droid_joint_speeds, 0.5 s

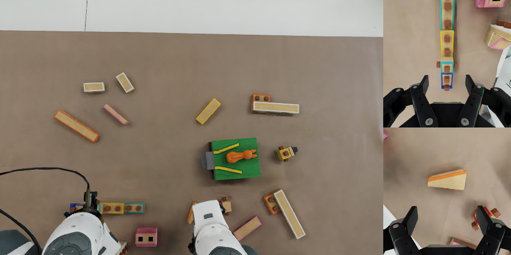R joints 16 -13 34 -146 13 137 -16, 278 -52 77, 0 6 -100, 85 -53 -3, 84. L joints -27 -30 -8 -153 10 116 55, 310 270 123, 0 25 -97, -100 2 0, 70. Camera 452 1 864, 15 -2 -99, 0 -100 2

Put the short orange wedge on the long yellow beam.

[-0.02, 0.14, 0.06, 0.05, -0.22, 0.05, 0.31, 0.05, 0.00, 0.00, 0.00, 0.00, 0.00, -0.01, 0.00, 0.20]
